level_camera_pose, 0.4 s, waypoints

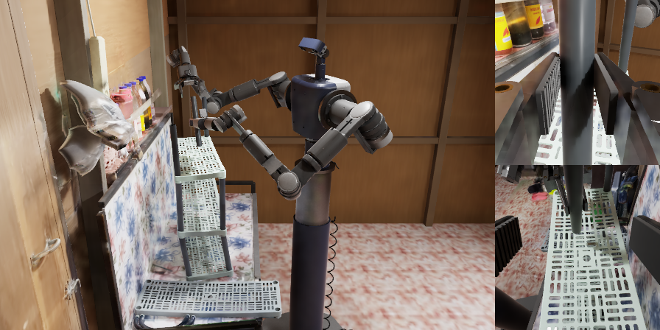R -256 379 1964, 20 49 -85, -98 9 -18, 73. L -219 466 1822, -37 19 91, 93 1 37, 23. Camera 1097, 0 34 94, 100 0 0
R436595741520549415402509482073 L445617705463519591593501537023

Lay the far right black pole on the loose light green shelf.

R443593774520564426402505479075 L458617669463519591593500538000
